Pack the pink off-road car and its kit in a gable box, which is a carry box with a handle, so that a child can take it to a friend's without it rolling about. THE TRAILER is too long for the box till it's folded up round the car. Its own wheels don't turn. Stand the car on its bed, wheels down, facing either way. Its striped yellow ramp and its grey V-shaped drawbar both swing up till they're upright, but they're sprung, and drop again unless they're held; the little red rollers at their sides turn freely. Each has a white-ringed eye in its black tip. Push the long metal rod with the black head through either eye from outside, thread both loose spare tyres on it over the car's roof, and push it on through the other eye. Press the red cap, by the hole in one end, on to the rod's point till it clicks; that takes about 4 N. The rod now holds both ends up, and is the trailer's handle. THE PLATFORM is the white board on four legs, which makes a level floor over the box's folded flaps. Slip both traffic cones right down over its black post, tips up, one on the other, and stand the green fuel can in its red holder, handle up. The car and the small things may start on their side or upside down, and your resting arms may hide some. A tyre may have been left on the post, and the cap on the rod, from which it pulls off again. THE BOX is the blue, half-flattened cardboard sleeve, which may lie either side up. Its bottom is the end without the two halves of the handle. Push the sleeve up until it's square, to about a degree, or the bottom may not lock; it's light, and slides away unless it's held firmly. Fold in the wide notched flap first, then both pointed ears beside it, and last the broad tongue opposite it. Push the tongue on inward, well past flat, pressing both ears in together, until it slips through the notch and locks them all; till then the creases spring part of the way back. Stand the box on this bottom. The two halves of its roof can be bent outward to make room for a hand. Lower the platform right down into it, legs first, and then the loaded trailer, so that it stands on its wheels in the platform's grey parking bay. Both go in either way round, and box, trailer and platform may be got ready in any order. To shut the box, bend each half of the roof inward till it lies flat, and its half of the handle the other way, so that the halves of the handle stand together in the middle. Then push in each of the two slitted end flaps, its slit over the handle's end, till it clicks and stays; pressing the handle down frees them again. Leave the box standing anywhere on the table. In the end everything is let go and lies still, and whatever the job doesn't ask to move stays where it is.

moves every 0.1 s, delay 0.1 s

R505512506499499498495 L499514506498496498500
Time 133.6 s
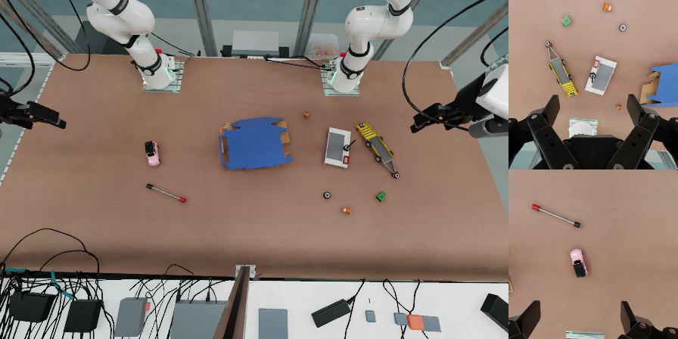C572 R360622321502599513400502501089e363571427 L618619316503600503400503492089e625567432

R510524512498499496495 L499527513497492496500
R515535517497498495495 L498539519495488494500
R515527519498498495500 L499531521496490494500
R517527524497498494494 L500530526494490493493
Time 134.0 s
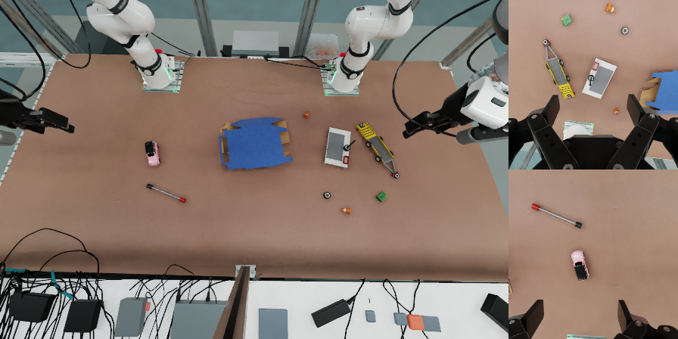C572 R361630321504599513400503501084e363570429 L617627317504600502401504485089e625566434

R519526525496498493494 L501530528493489492493
R520531526495498492494 L502534529492487491493
R516524523496498494500 L502526526493490492500
R516526524496498494495 L501528526493490493500
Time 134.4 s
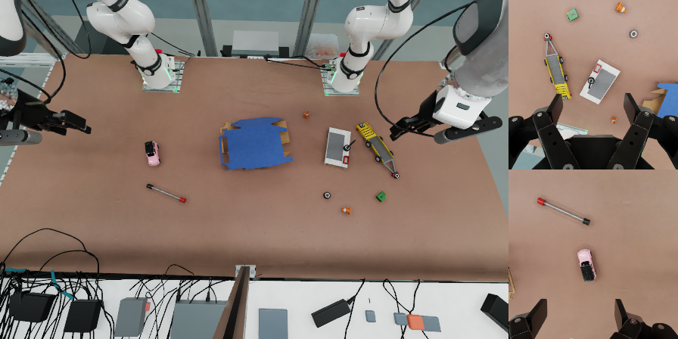C572 R365639326508599512400508499077e363567436 L616638322510600498404509474082e625565442

R518527523495498493495 L502530525492489493500
R521532524494497492495 L502536526491487492500
R517524521495498494500 L502527522492490493500
R517524522495498494494 L501528523492490493492
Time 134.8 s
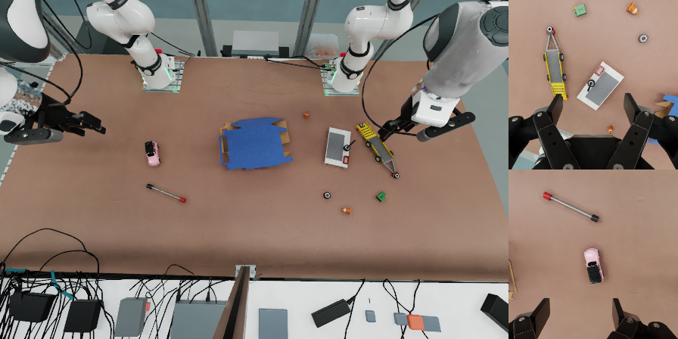C572 R369649331513599510401513497073e364565442 L616648328515599495408512463082e625564448

R518525522495498493494 L501528523491489493492
R520530523494498492494 L501533525490488493493
R516523520495498494500 L502525521491491494500
R516524521495498494495 L502526522491491495500
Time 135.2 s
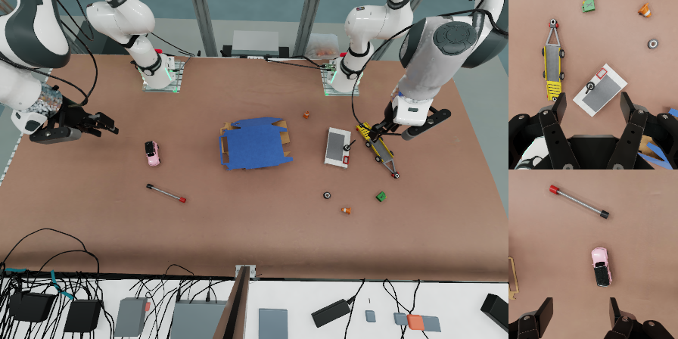C572 R373658336517598508402518495066e364564447 L615659333521597491413515452074e624563453

R518524521495498493495 L503527522490489494500
R520529522494498493495 L503532524489488494500
R516521519495499494500 L502524520491491495500
R516523520495499494494 L503525520491491495493
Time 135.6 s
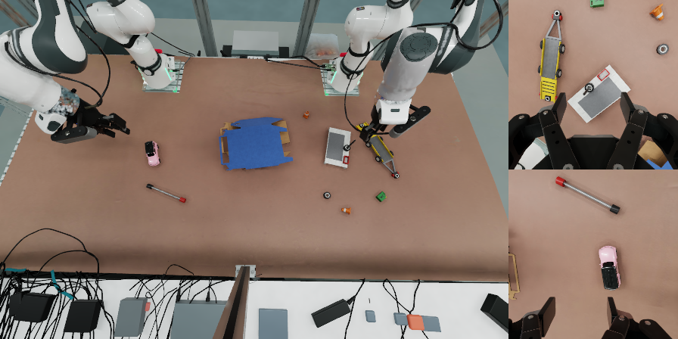C572 R377668340522597506403522493061e364564450 L614670338527596487419515443074e623563456

R517523520494499494494 L504526520489490494493
R519528521494498493494 L505531521488488494494
R515521518495499494500 L505523518490491495500
R516522519495499494495 L505524518490491496500
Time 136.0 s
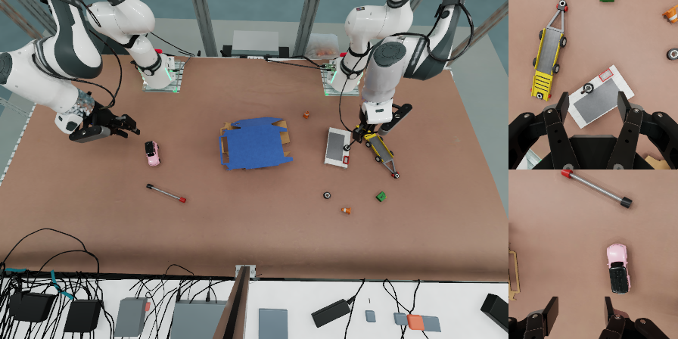C572 R381677345527596504404527491055e364564452 L613680344532593483426514434067e622563457

R517523518494499494495 L505525517489490495500
R519527520493498493495 L505531518487489495500
R515520517494499495500 L503524515490491496500
R509509513496499497500 L502528515490491497493
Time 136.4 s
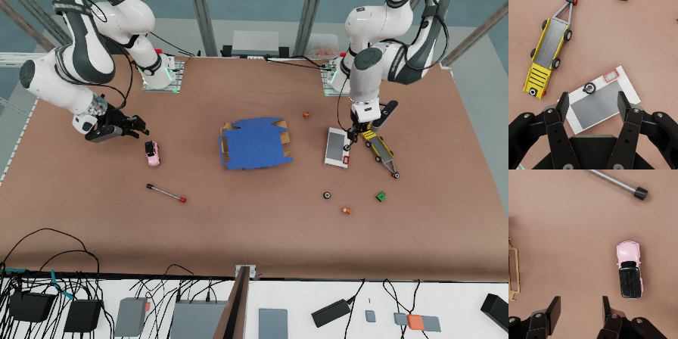C572 R386687350531595502406531489050e364564452 L613689350538590479434510425067e621563457

R505498506496500498500 L501531514489490497493
R504492502496500498500 L501535513489490497493
R504491500496501498500 L499531511492492498500
R504492501496501498500 L499529508494495500500
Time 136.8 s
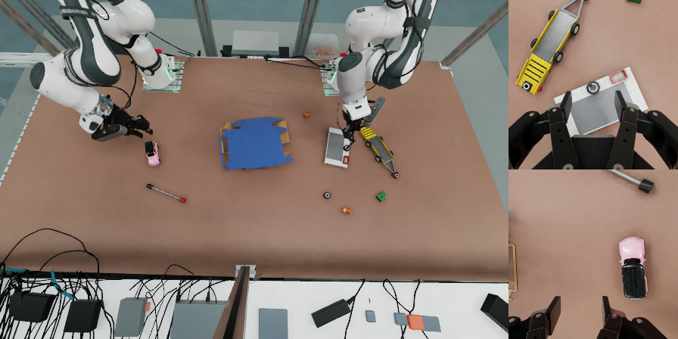C572 R386690352532595501406532488050e364564453 L614698355544586474442505418060e619564455

R503493502497500498500 L499525503496497500500
R502496503 L500522501496497500500
R502498502 L500520500497498500500
L499517500497498501500
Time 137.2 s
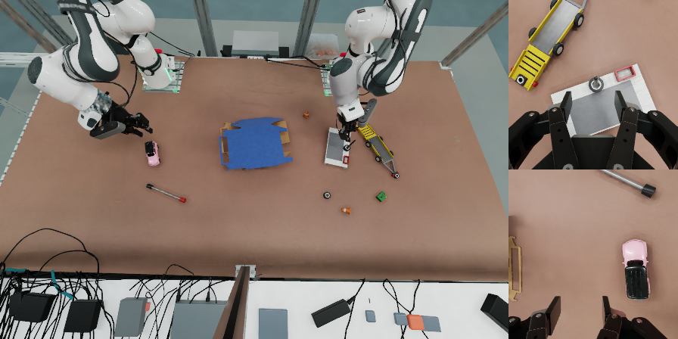C572 R387688352534594498407533487050e364563455 L614705357546584473446503416060e618564449

L499514499
R500502498 L499512498
R500502498 L499510497
R500502498 L498510497497499500500
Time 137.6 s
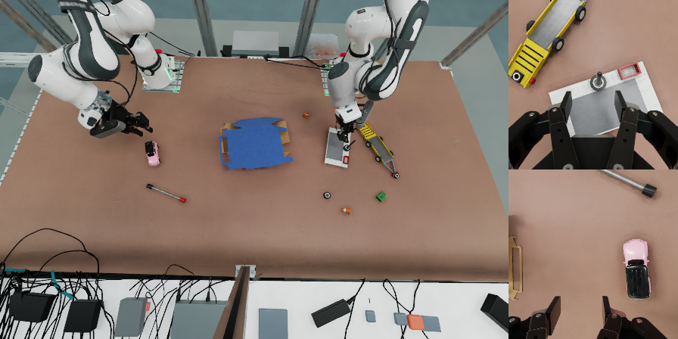C572 R387687353534594498407533487050e364563456 L614709358546584473447502415060e619564445

R500502498 L498509497
R500502498 L498507497
R500502498 L498504496
R500502498 L499502494
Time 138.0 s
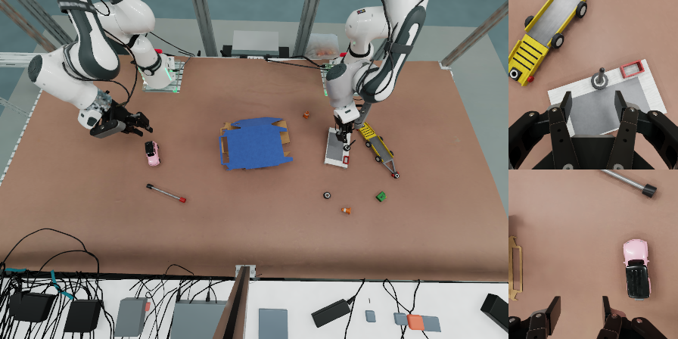C572 R387687353534594498407533487050e364563456 L613712359547584473447502415060e619565442

R500502498 L499500493
R500502498 L499500493
R500501498 L499500493
R500501498 L499500495
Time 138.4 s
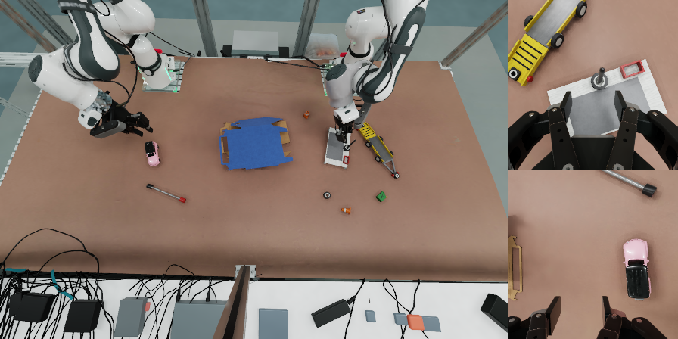C572 R387688353534594498407533487050e364563456 L614712359547584472447501415060e619565442

R500500498 L499501497
R500499498 L499501498
R500499498
R500499498
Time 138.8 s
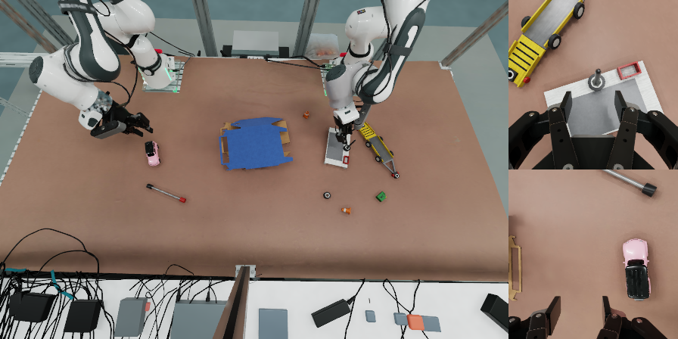C572 R387688353534594498407533487050e364563455 L613712358547584471447500415060e619565441

hold
hold
hold
hold
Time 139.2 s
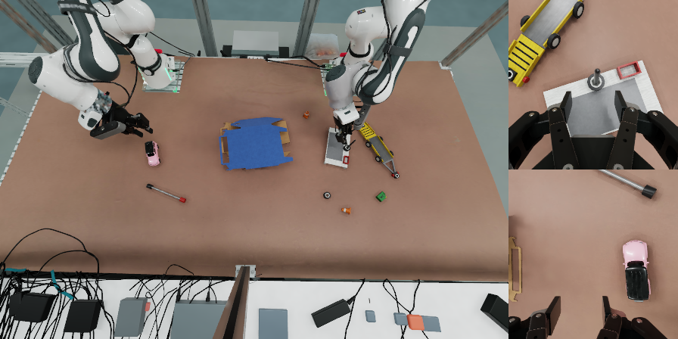C572 R387688352534594498407533487050e364563455 L613712358546584471448500415060e619565440

hold
L512502491
L524505482
L523506483
L517518488
L508528493
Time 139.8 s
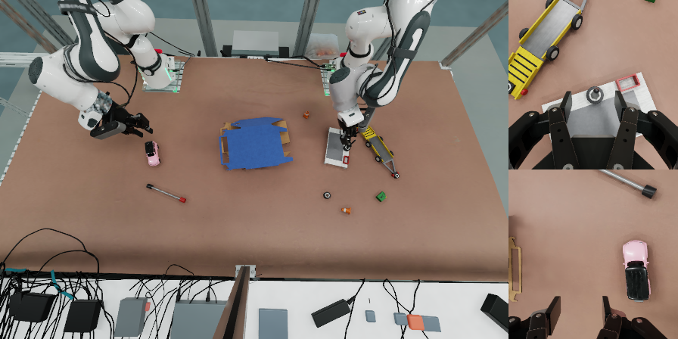C572 R387688352534594498407533487050e364563455 L619712354548583470447500415060e621566438

L502534497
L500538498502500502500
L501534498502499502500
L502528497
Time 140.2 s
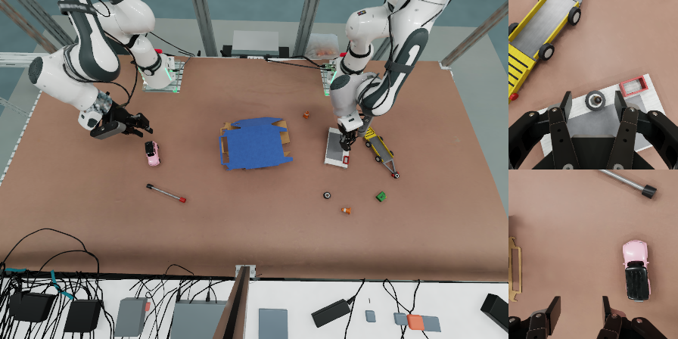C572 R387688352534594498407533487050e364563455 L620720353547583470447499415060e623568429

L503518497502499500491
L502509497501499499491
L503502497500500499492
L503499498
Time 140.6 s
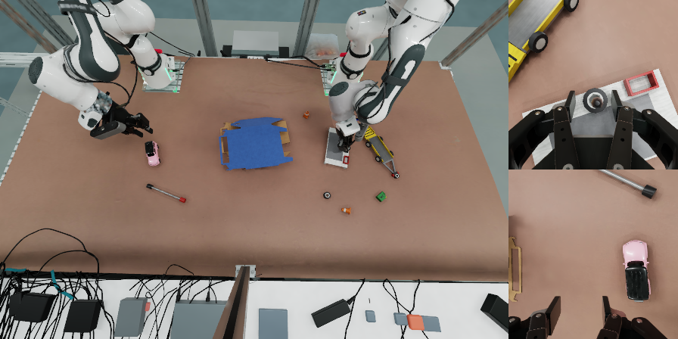C572 R387688352534594498407533487050e364563455 L620727353545584472447500415051e625571421

L504498499
L504498500
L503498500
L502498500
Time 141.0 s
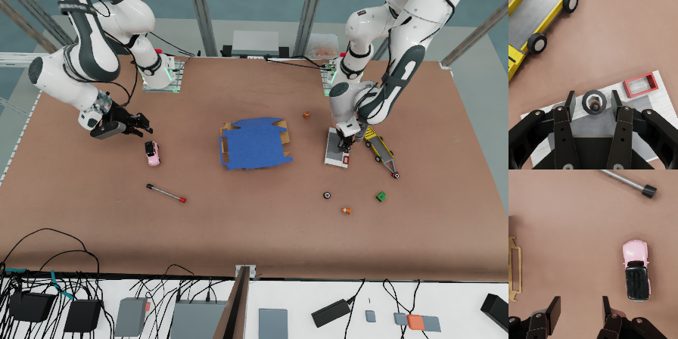C572 R387688352534594498407533487050e364563455 L620727352546584472447500415051e625571421

hold
L499498501
L499498501500500499493
L500498500500500499493
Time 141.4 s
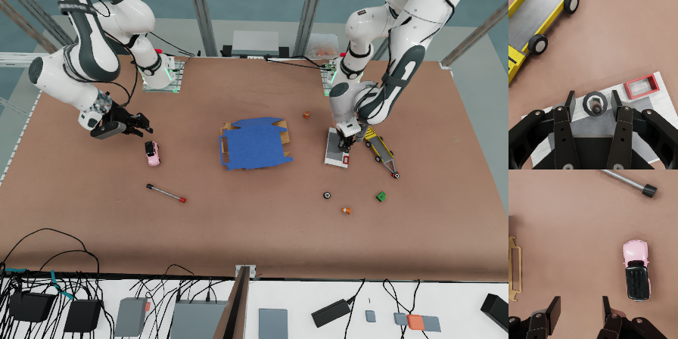C572 R387688352534594498407533487050e364563455 L621727352546584472447500415051e625571421

L500498500500500500493
hold
hold
hold
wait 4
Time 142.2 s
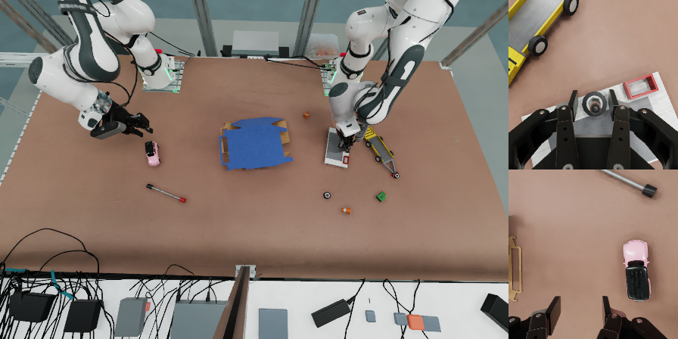C572 R388688352534594498407533487050e364563455 L621726352547584471447500415044e625571421

L500500502500500500460
L500500502501500500460
L500501502501500500460
L500501502501500500468
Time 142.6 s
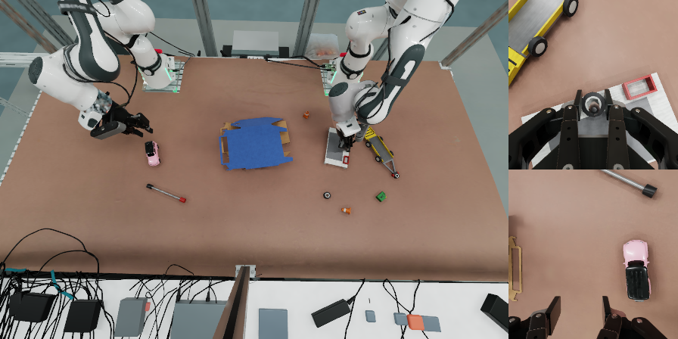C572 R388688352534594498407533487050e364563455 L621726352547584471447500415032e625571421

L500501502501500500468
L500501502501500500468
L500501502
L500501502
L500501502
L500501502
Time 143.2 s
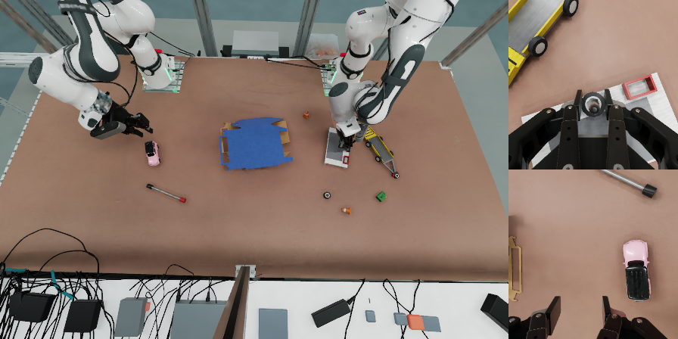C572 R387688352534594498407533487050e364563455 L621726352547584471447500415032e625571421

L500486502
L500472502
L500458501
L501447500
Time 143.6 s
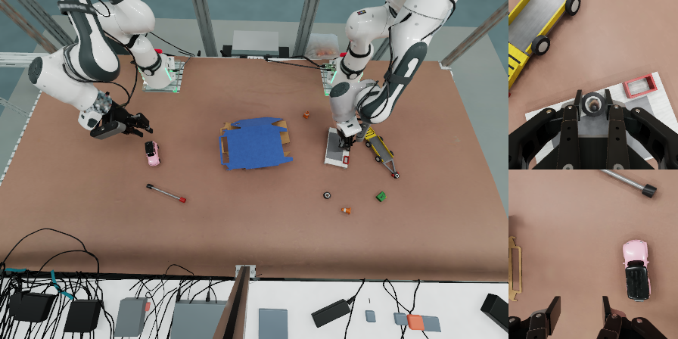C572 R387688352534594498407533487050e364563455 L620724352546585474448502414032e624570424

L502443501497501499490
L504442502497501499490
L504446503497501498490
L503451504497502498490
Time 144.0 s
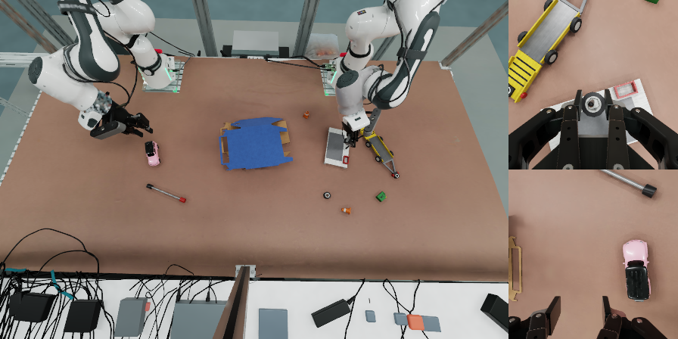C572 R387688352534594498407533487050e364563455 L620709351545585474448501414032e621565440

L502459504498501498490
L503466505
L490474505501504498490
L476481504504509499490
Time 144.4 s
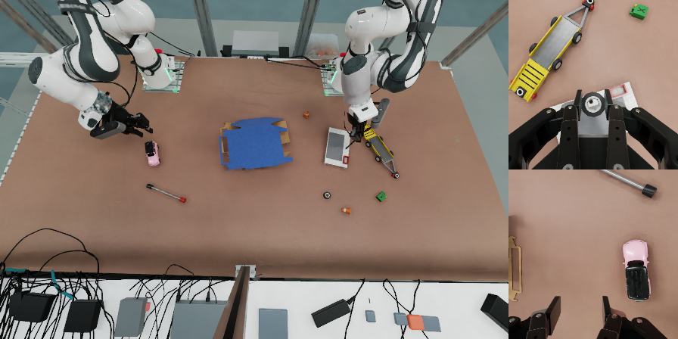C572 R387688352534594498407533487050e364563455 L619698351545585472448499415032e619564453

L471487504505509499490
L465490503505511500490
L462490500505512500490
L458490498506513500490
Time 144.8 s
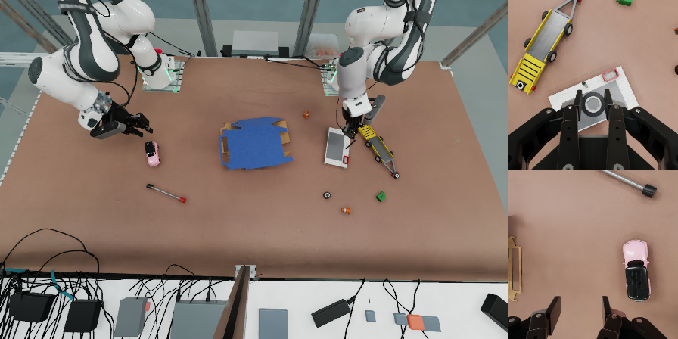C572 R387688352534594498407533487050e364563455 L609694353540587470439501421032e619564459

L468491497505509499490
L466491497505510499490
L463493497505511499490
L456494497506513500490
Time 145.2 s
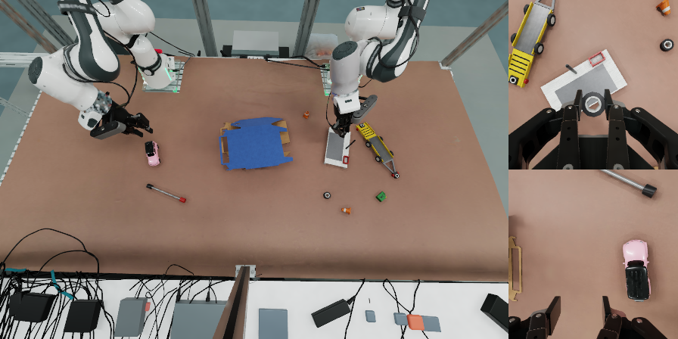C572 R387688352534594498407533487050e364563455 L598691353535589469430503429032e619564460

L465496497505509499490
L462498497506510500490
L458500497506511500490
L452502497507512500490
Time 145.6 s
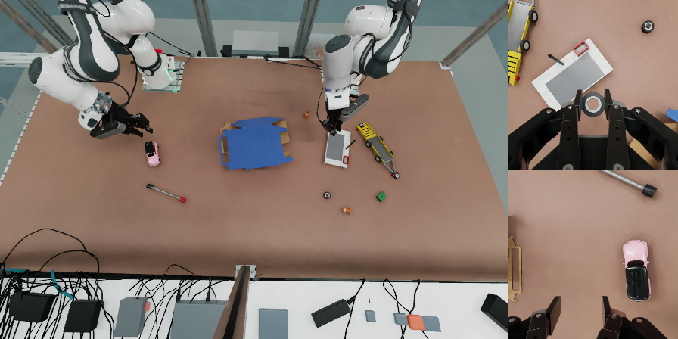C572 R387688352534594498407533487050e364563455 L587688353530590467422503438032e619564460

L461504496506509500490
L459505496506510500490
L457505496507511500490
L451505496507513500490
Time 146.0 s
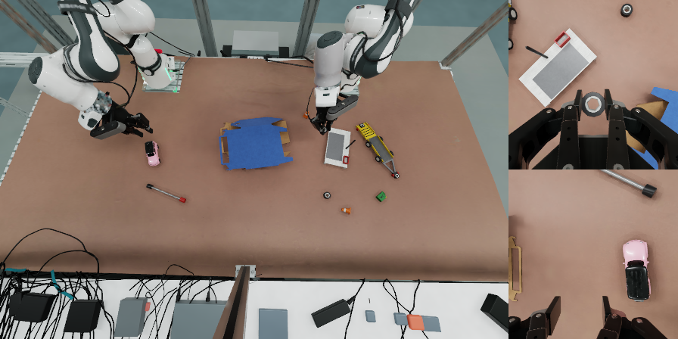C572 R387688352534594498407533487050e364563455 L576687353524591467415504448032e618564457

L460505496506510500490
L458505496506510500490
L456506496506511500490
L450506496506513501490
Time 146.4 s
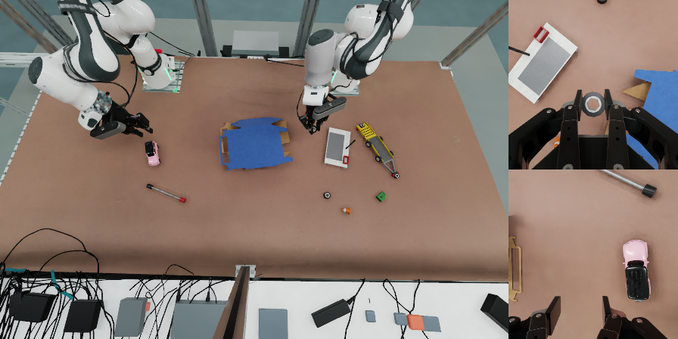C572 R387688352534594498407533487050e364563455 L564687353519592467409504459032e617564453

L459506496505510500490
L457507496505511501490
L455508496505512501490
L449507496505513501490
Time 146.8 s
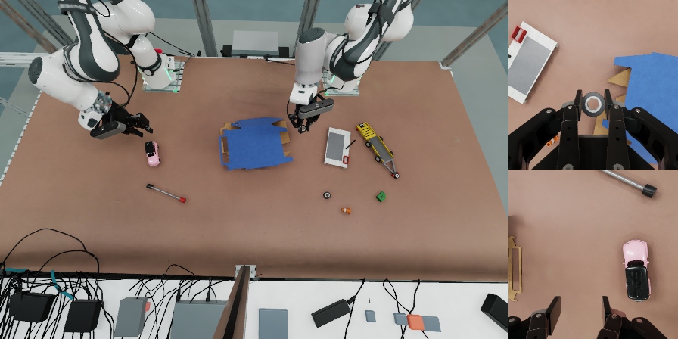C572 R387688352534594498407533487050e364563455 L553687354514593467405504471032e615565449

L457507496504510501490
L454508495504511501490
L453508494504512501490
L448508493504514501490
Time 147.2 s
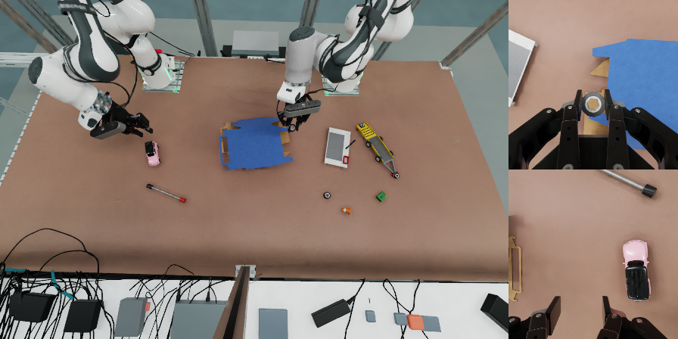C572 R387688352534594498407533487050e364563455 L541687355508594468402503482032e613565444

L457508493503511501490
L455508492502511501490
L453508492502512501490
L448507491501515501490
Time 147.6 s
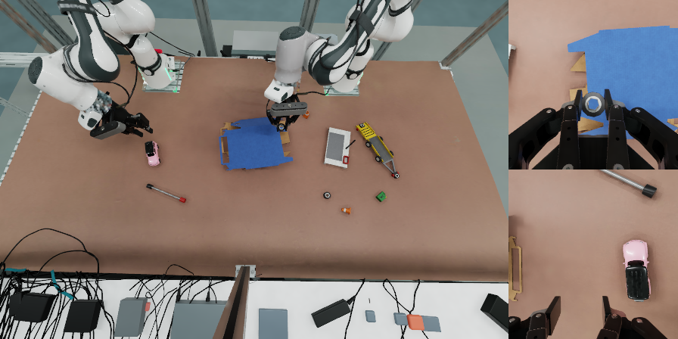C572 R387688352534594498407533487050e364563455 L529687355503595469400501494032e610567439

L457508490500512501490
L456508489500512501490
L454509488500513501490
L448508488499515501490
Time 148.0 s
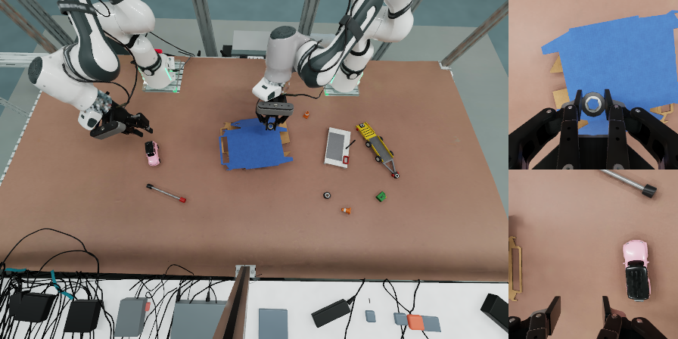C572 R387688352534594498407533487050e364563455 L517687356497595470400499507032e608569433

L457508488499512501490
L455509489499512501490
L452509489499513501490
L447508488498514501490
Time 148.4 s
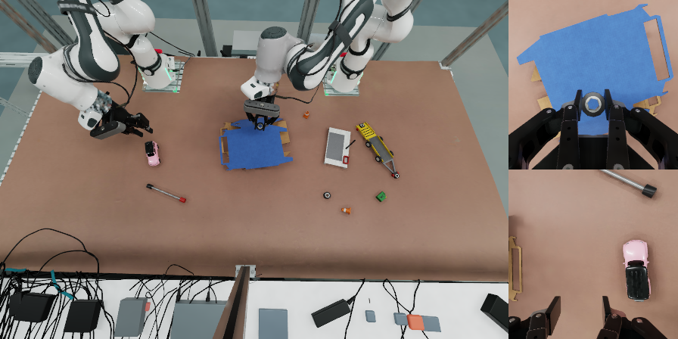C572 R387688352534594498407533487050e364563455 L505687356491595471402497520032e604572428

L456508488498511501490
L455510488498511501490
L453512488498512501490
L448512487497514502490
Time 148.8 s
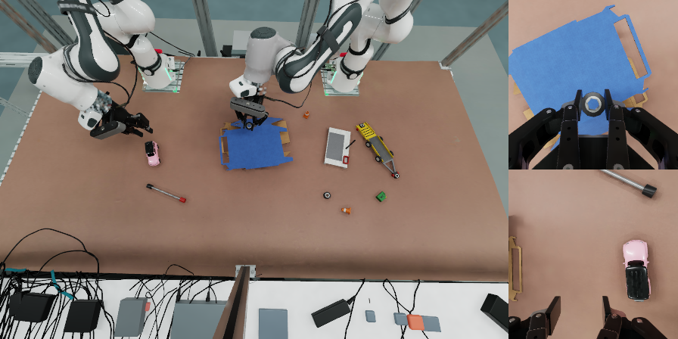C572 R387688352534594498407533487050e364563455 L494687356486595471405495532032e600576423

L456512487498511502490
L455516487498512502490
L453518486497513502490
L448520486496514502490
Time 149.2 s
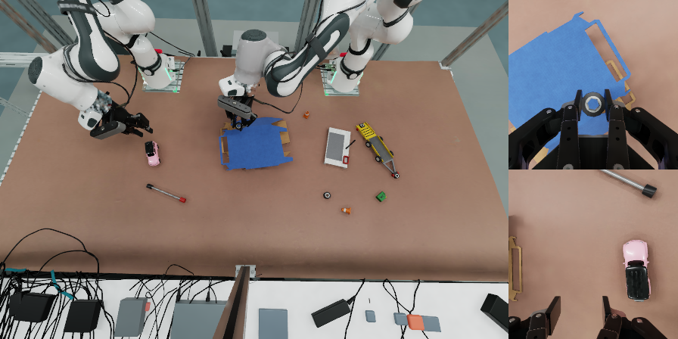C572 R387688352534594498407533487050e364563455 L482688357480594472410494544032e596580418

L457519487497511501490
L457523486497511502490
L456526485496512502490
L452529483495513503490
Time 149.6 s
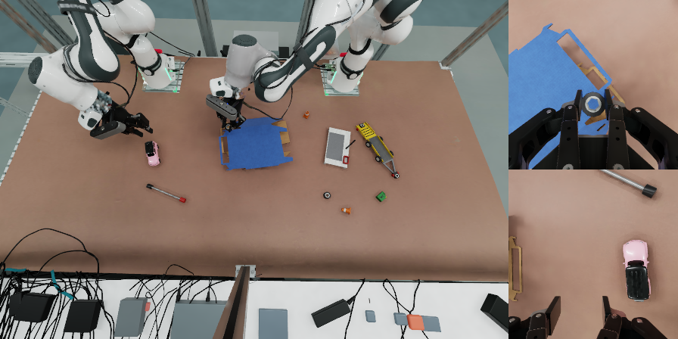C572 R387688352534594498407533487050e364563455 L470691358474593473417493556032e590587413

L461526484495510502490
L460530484495510502490
L459533484494511502490
L456535484494513502490
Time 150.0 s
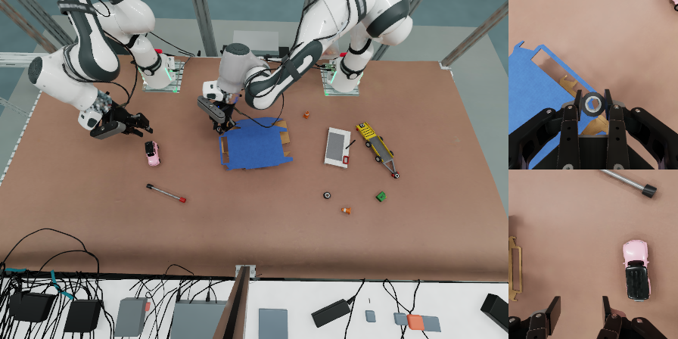C572 R387688352534594498407533487050e364563455 L459696358468591474425492566032e585594409

L464531484495509502490
L463534484495509502490
L462536483494510503490
L458539483493512503490
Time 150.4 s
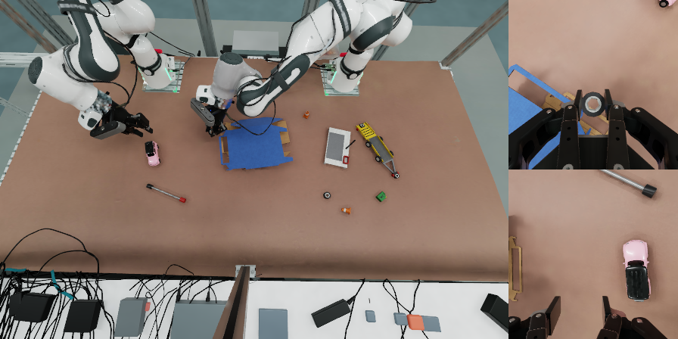C572 R387688352534594498407533487050e364563455 L449702358463590476434493575032e579603406

L466534483494509502490
L465537484493509503490
L463538483492510503490
L463538483492511503490
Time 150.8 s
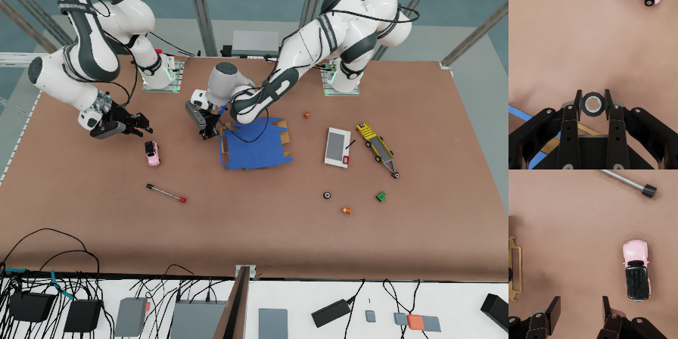C572 R387688352534594498407533487050e364563455 L440709358458588477444495583032e573613405

L468535483493508503490
L476536483495505502490
L483535482495502502490
L488533482496501501490
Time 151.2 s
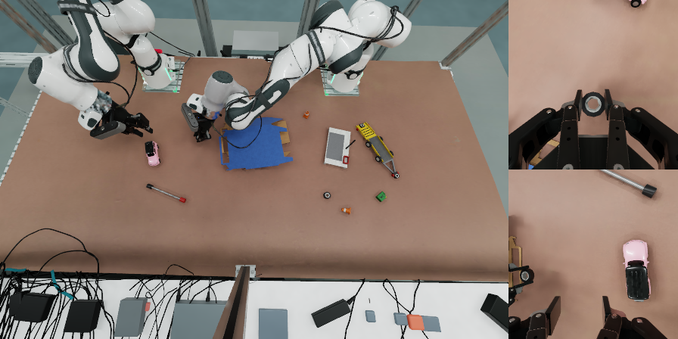C572 R387688352534594498407533487050e364563455 L431716358453586478453497588032e568623405

L491530483496500501490
L493527483496500500490
L494525484496499500490
L495524484496499500490
